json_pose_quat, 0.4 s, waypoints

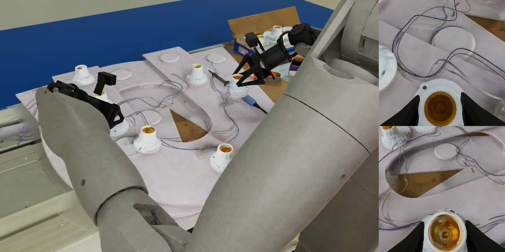R 446 32 186, 35 76 -56, 91 -41 1, 44. L 543 397 126, 33 -64 -69, -89 -46 0, 45. Camera -152 594 639, 66 -43 -62, -54 -84 1
{"right": {"position": [0.446, 0.032, 0.186], "rotation": [0.252, -0.741, -0.479, -0.398], "gripper": 0.044}, "left": {"position": [0.543, 0.397, 0.126], "rotation": [0.204, 0.785, -0.478, 0.338], "gripper": 0.045}}

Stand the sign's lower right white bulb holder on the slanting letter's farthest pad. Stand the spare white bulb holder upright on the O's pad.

{"right": {"position": [0.447, 0.032, 0.186], "rotation": [0.252, -0.741, -0.478, -0.398], "gripper": 0.000}, "left": {"position": [0.549, 0.393, 0.180], "rotation": [0.206, 0.785, -0.477, 0.338], "gripper": 0.000}}
